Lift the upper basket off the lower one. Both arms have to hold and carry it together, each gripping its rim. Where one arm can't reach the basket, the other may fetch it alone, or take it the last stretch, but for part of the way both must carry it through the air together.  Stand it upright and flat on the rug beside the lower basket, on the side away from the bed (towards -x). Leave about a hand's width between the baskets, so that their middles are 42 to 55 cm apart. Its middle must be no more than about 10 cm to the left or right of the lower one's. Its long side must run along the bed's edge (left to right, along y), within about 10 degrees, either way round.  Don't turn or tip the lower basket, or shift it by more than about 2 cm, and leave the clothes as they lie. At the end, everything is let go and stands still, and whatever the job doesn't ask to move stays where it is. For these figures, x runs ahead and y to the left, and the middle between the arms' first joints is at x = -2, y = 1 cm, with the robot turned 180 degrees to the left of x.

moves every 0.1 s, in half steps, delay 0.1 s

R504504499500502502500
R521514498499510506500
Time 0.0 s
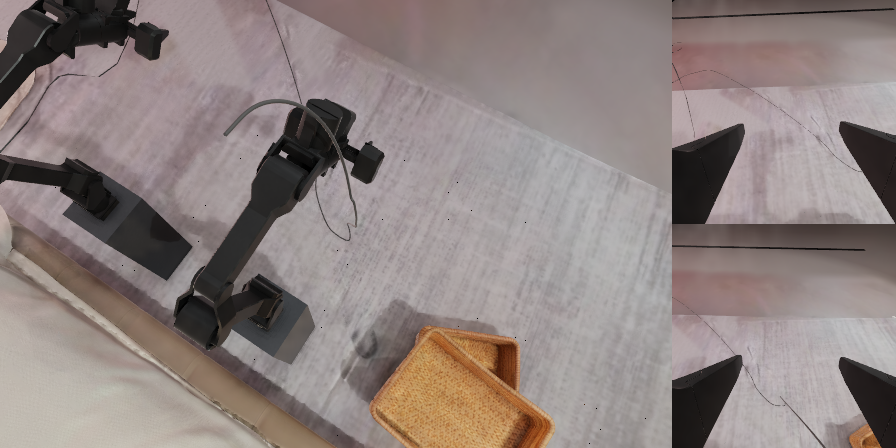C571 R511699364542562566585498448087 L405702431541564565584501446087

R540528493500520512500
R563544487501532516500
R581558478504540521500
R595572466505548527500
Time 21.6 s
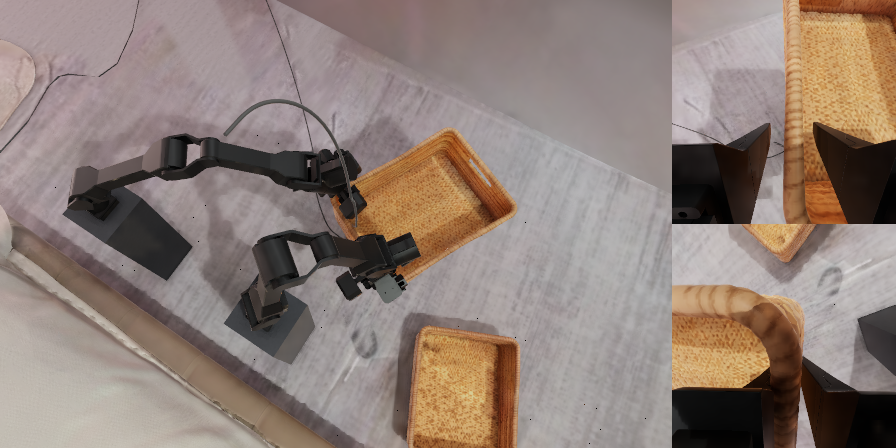C571 R530787315515598509417518448009 L515783371553580526552493415038

L472460487500500500517
L453436477500500500523
L442418471500500498512
L446424474500500498518
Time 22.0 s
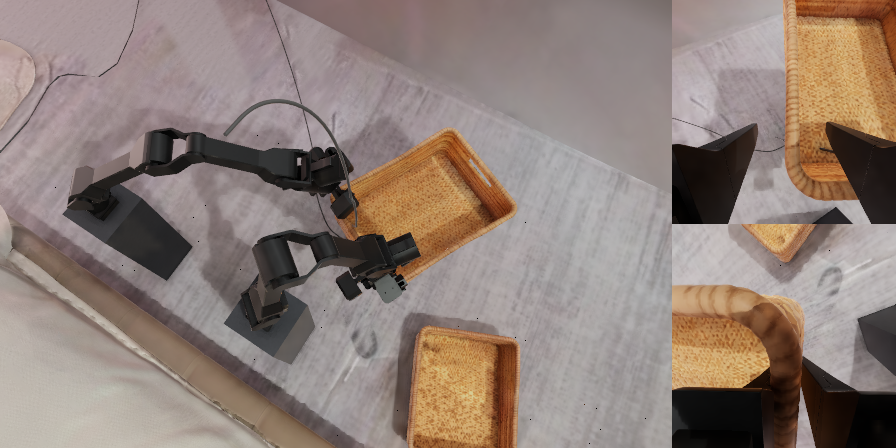C571 R530787315515598509417518448009 L509774368553580527552494415068

L453436477500500500507
L476464488500500500506
L491490496
hold
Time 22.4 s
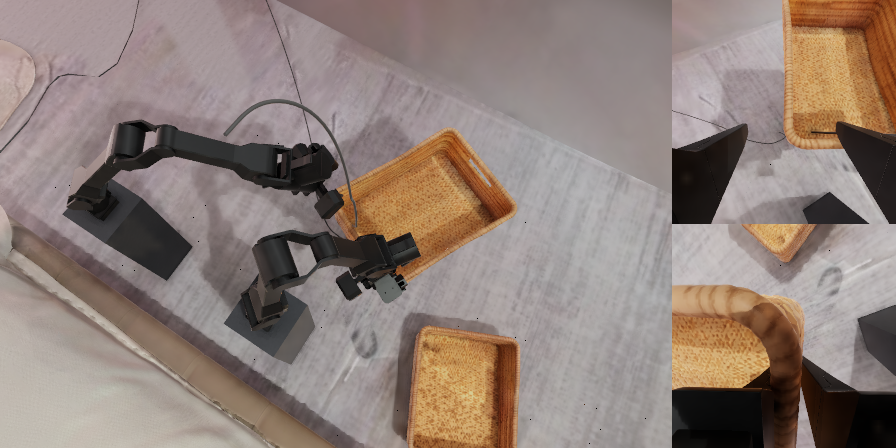C571 R530787315515598509417518448009 L502763364554580527552494415080

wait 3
R504500501
R511506504500504500492
R525516509500510500492
R538526515500516500492
R548536517500520502492
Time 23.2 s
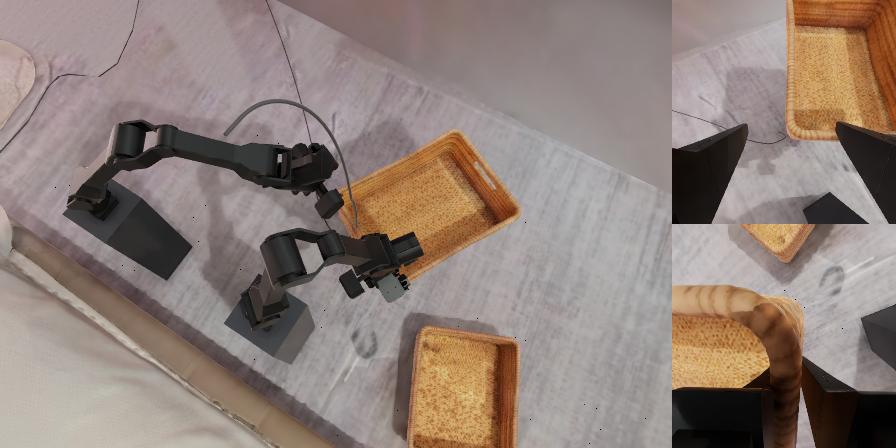C571 R533790316515598509415518451009 L502763364554580527552494415080

R555546520500522502492
R561558521500526502492
R561570523500530502492
R561584525500532500492
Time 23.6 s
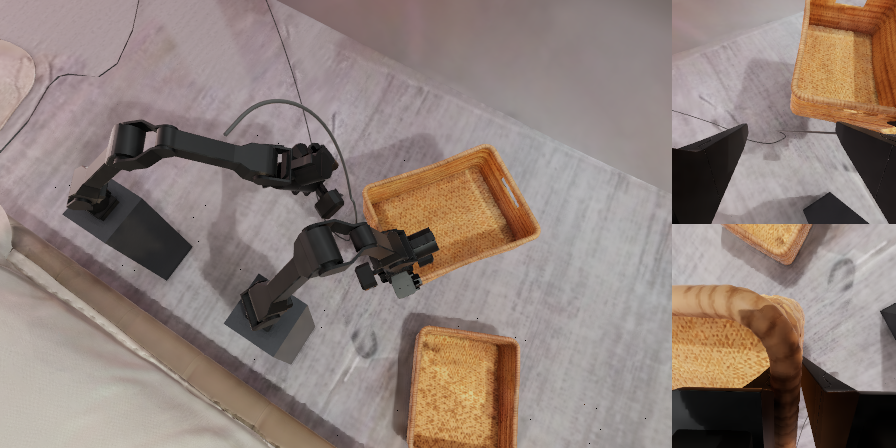C571 R544800320515599505407516466009 L501763364554580527552494415080

R557594522500532500492
R549606521500532500492
R542612518500534500492
R534614512498534498492
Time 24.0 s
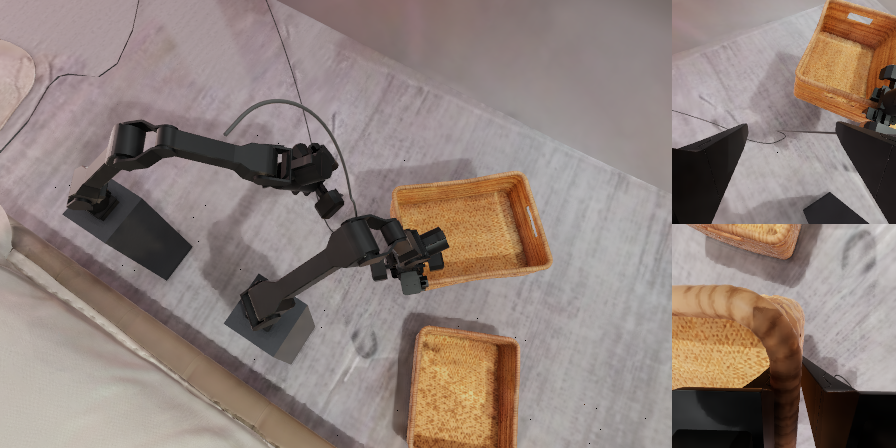C571 R554820325516599502402516487009 L501763364554580527552494415080

R525616511498532498492
R515614507498530498492 L499502504
R506608503500528498492
R502596500500524498492
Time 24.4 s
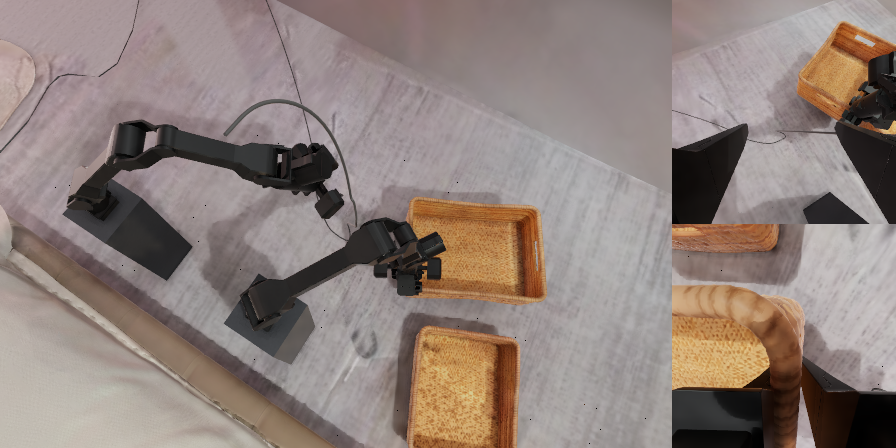C571 R557844326517599498402517509009 L502763364554580527552494415080

R496584497500522498492
R495568495498518498492
R495550495498514498492
R499530496498508498492
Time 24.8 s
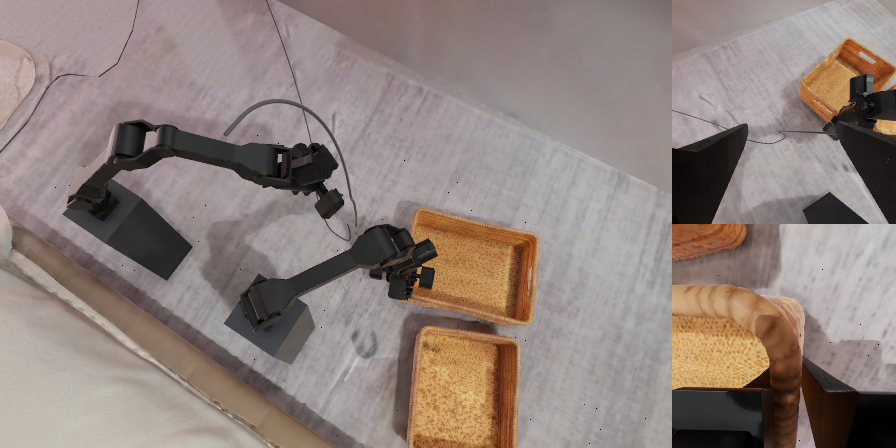C571 R555860326517598495404517522009 L502763364554580527552494415080

R502510498
R504500499
hold
hold
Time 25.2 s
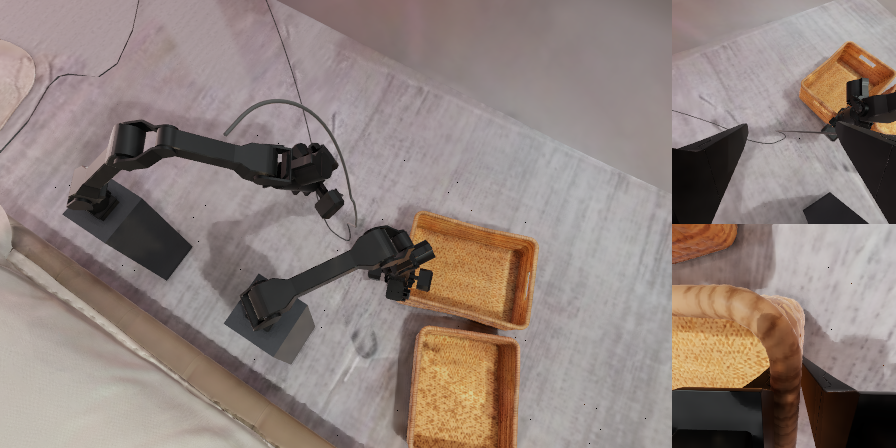C571 R555862325517598495405518524009 L502763364554580527552494415080

hold
hold
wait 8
R498510500
R500518500
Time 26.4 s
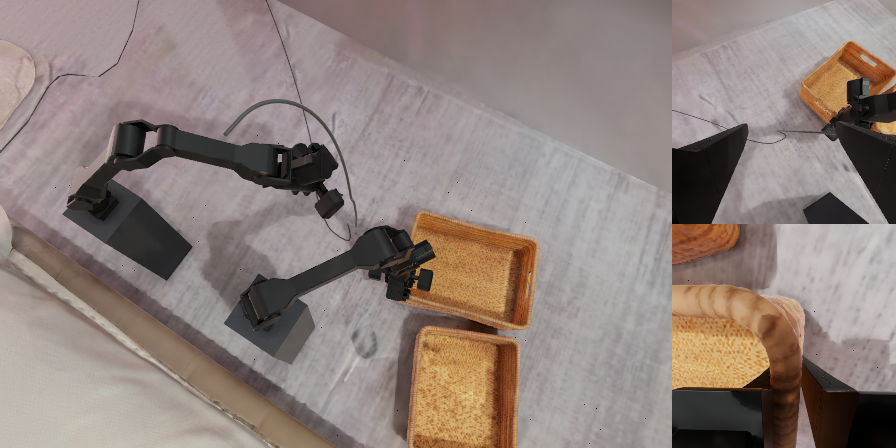C571 R555863325518598494405519524009 L501763364554580527552494415080

R502514500500500500528
R500504500500500500528
R500500500500500500524
R492504499
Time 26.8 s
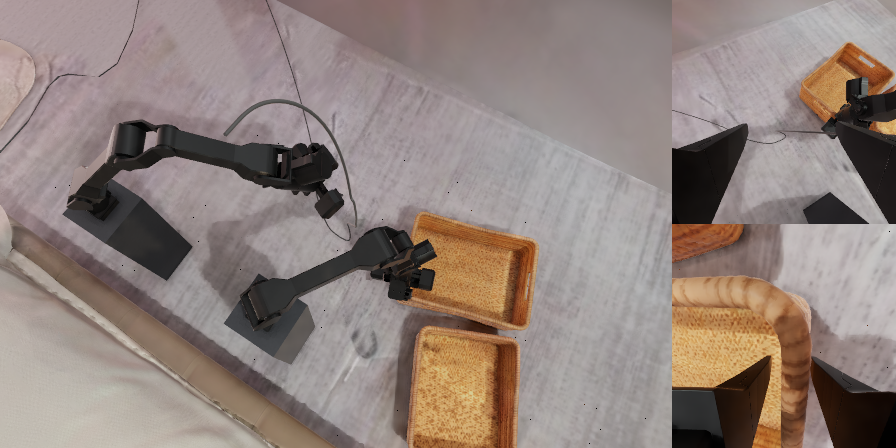C571 R558863326520598495405521525036 L501763364554580527552494415080

R491506496
R491506496
R492504499
R491466492506514501519
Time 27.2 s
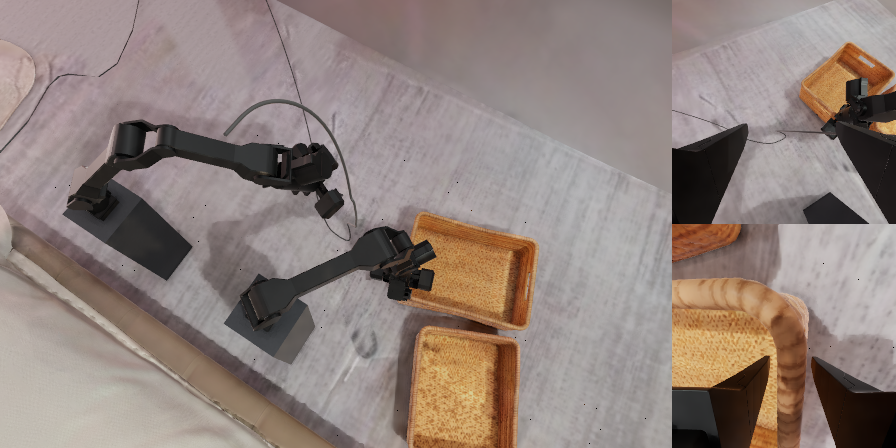C571 R557864326519598495405520525037 L501763364554580527552494415080

R494428489512528500519
R493416472514536499509
R491420462514534499500
R483436446514534501500
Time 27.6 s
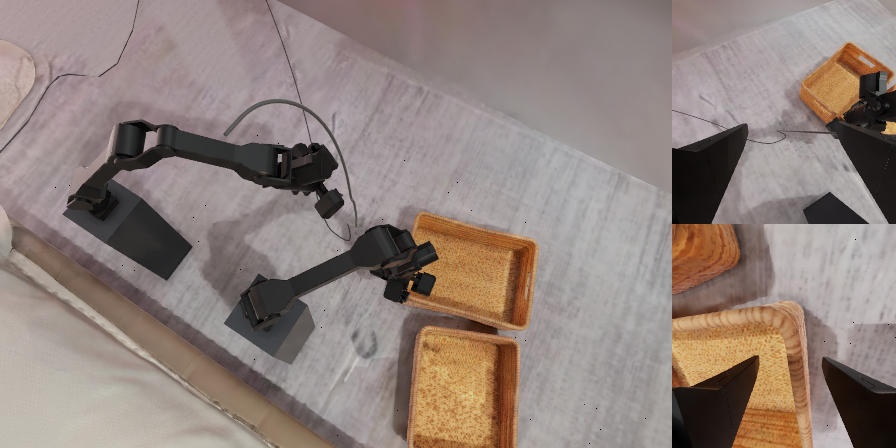C571 R556853324519598498410518540056 L501763364554580527552494415080

R483448438516536501500
R484480452512528500500
R490506468508518499500
R493518481506512499500
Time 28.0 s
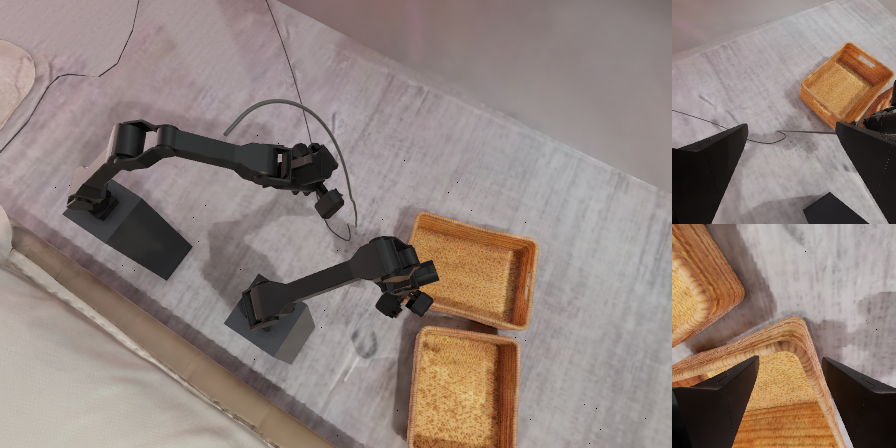C571 R552843312519598503423513562056 L501763364554580527552494415080

R492520476506514499500
R494520479504514499500
R498524489502508498500
R500528498
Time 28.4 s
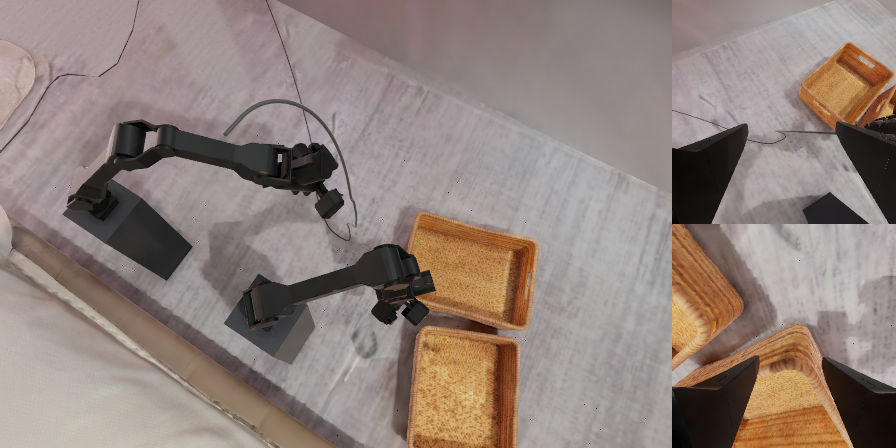C571 R551847308520598505429512569056 L502763364554580527552494415080

R506528503
R506528503
R504528503
R502524500
